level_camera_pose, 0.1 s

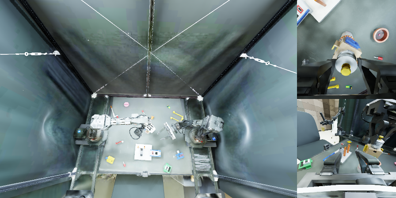R 136 1065 168, -87 4 -49, -49 -13 86, 43. L 28 1032 242, 5 100 3, -72 1 69, 41. Camera 1252, 3 90 43, 100 -3 0
R534766292413504451451487586043 L507758311505600503428501569041

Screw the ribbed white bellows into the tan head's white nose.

R536769288420507440439486578039 L506758310504600504416501554029
